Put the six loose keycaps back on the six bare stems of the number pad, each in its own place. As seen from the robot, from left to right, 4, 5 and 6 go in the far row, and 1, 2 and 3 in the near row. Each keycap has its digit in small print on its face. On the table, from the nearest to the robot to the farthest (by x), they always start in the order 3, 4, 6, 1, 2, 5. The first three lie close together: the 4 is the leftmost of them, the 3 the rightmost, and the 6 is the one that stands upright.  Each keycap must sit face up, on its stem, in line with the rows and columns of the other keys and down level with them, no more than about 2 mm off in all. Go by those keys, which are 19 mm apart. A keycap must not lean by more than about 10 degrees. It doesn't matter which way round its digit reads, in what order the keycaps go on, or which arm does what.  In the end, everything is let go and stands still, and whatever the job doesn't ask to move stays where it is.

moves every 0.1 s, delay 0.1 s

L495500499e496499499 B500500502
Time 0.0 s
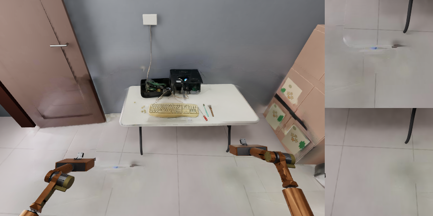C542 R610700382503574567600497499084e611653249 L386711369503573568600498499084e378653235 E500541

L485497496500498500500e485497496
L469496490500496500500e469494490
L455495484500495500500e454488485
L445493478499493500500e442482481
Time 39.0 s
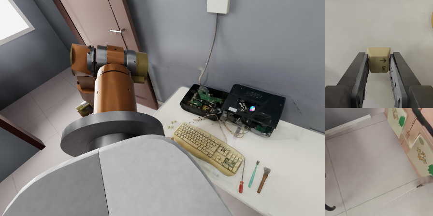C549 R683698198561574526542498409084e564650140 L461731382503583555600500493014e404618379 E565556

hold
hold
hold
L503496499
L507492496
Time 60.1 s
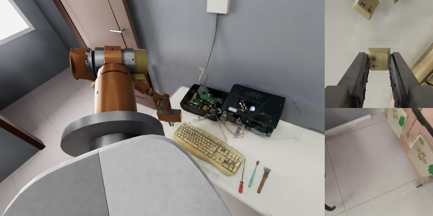C549 R683698198561574526542498409084e564650140 L476731410500600500597500478013e415600408 E565556

hold
hold
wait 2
L504496498
L507492494
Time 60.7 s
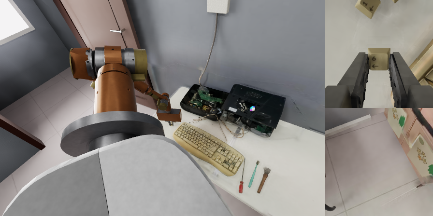C549 R683698198561574526542498409084e564650140 L476730409499600500598500478013e415599409 E565556

L516486486500502500500
L524482480500503500500
L536482471500506499500
L545483463500508499500
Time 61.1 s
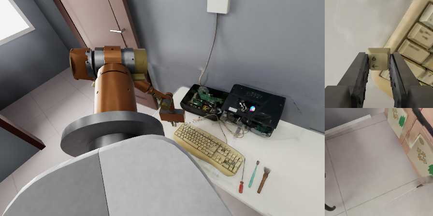C549 R683698198561574526542498409084e564650140 L483724402499600500597501475013e418601409 E565556

L550489459500510499500
L551495458501512499500
L552498457500513498500
L553499456500514498500
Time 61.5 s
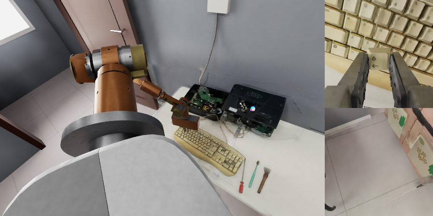C549 R683698198561574526542498409084e564650139 L503720385500600501592501460013e431612406 E565556

L553499457500514499500
L554499456500513499500
L553499456500512498500
L553499456500511498500
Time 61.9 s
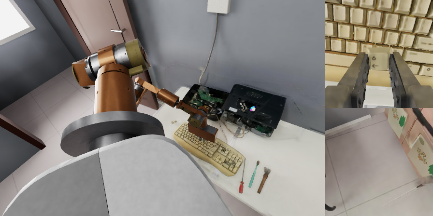C549 R683698198561574526542498409084e564650139 L525720365501600500581499442013e451625400 E565556

L551499458500508499500
L549499459500506499500
L544501463500504499500
L539503467
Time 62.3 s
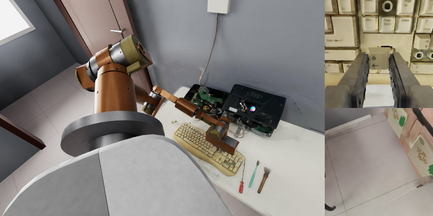C549 R683698198561574526542498409084e564650139 L546721348503600500574498433013e472633389 E565556

L532507473
L526510477
L519511483
L513513488
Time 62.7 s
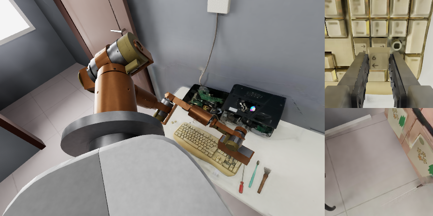C549 R683698198561574526542498409084e564650139 L558725337503600500574498432013e484637380 E565556

L508510493
L503506497
L501503499
hold
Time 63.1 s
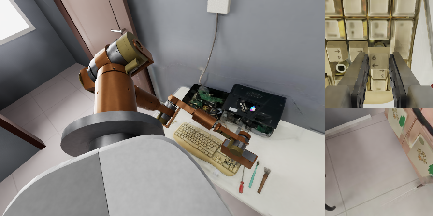C549 R683698198561574526542498409084e564650139 L561728334502600500574498433013e488638376 E565556

hold
hold
L500502500
L500504500
L500504500
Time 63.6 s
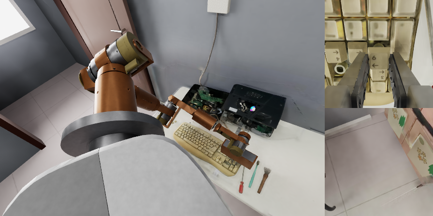C549 R683698198561574526542498409084e564650139 L561729334502600500574498433013e488638376 E565556

L499504500
L500504500
L500504500
L500503500
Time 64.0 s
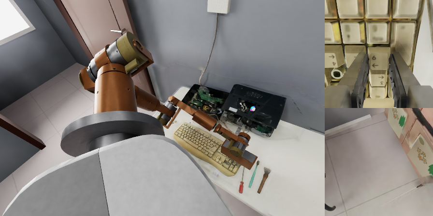C549 R683698198561574526542498409084e564650139 L561731334503600500574498433013e488638375 E565556

L500502500500500501500
hold
L500501500
hold
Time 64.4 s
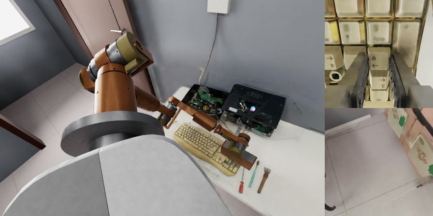C549 R683698198561574526542498409084e564650139 L561732334502600500574499433013e488638375 E565556

hold
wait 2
L500500500500500500508
L500500500500500500508
hold
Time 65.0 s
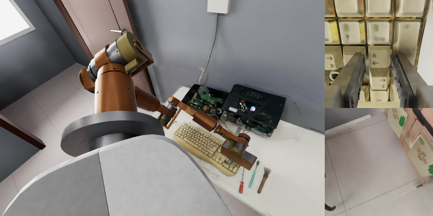C549 R683698198561574526542498409084e564650139 L561732334502600500574499433020e488638375 E565556

hold
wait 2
L501496501
L502493503501499500500
L495490507
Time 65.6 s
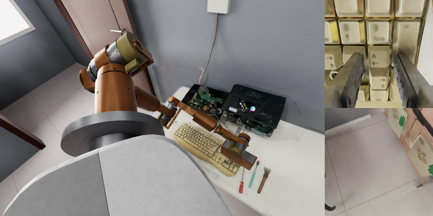C549 R683698198561574526542498409084e564650139 L561731335502600501574499433020e488638375 E565556

L489488511
L480486521500500501500
L472483529
L463485539501501504500
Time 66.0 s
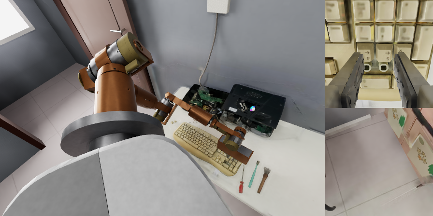C549 R683698198561574526542498409084e564650139 L555725341502600501574500433020e483636382 E565556

L457489545500502507500
L456494547500502508500
L455498548501502508500
L455499548500502509500
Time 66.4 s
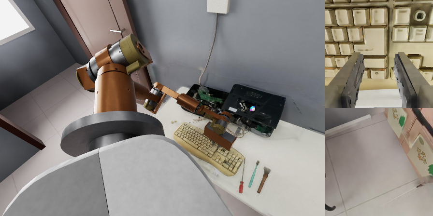C549 R683698198561574526542498409084e564650139 L538721360492600501572507431020e470629395 E565556

L455500547500502511500
L455501548500502511500
L455501548500503510500
L456500547500502510500
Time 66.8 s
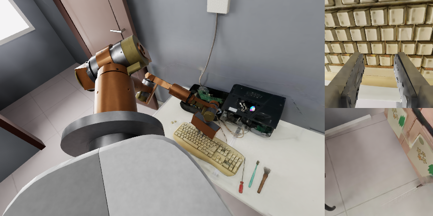C549 R683698198561574526542498409084e564650139 L518721380477597502566517427020e461621405 E565556

L456500547500502510500
L456501547501502508500
L456501547501501507500
L459503542500501505500
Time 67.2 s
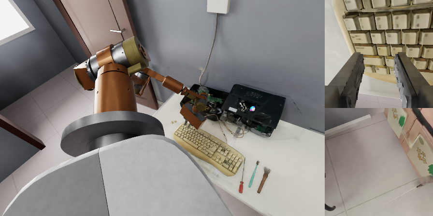C549 R683698198561574526542498409084e564650139 L499721401463593503560526425020e454612412 E565556

L462505538
L467509530
L471512524
L479514515
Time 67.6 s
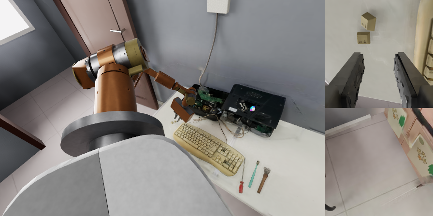C549 R683698198561574526542498409084e564650139 L484724416461592504559528424020e446607416 E565556

L485515509
L491512504
L496508500
L498503500
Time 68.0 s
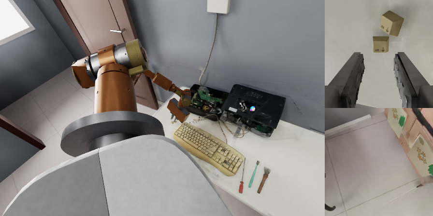C549 R683698198561574526542498409084e564650139 L479730419461592503559528425020e444607415 E565556

hold
Le500504497
Le500504497
hold
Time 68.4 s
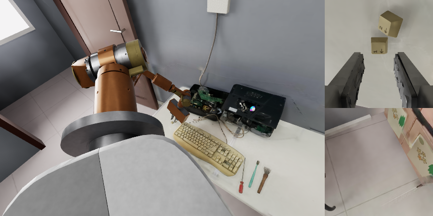C549 R683698198561574526542498409084e564650139 L479730419461592503559528425020e444608414 E565556

hold
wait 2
L499504500500500501500
L497508500
L496509500
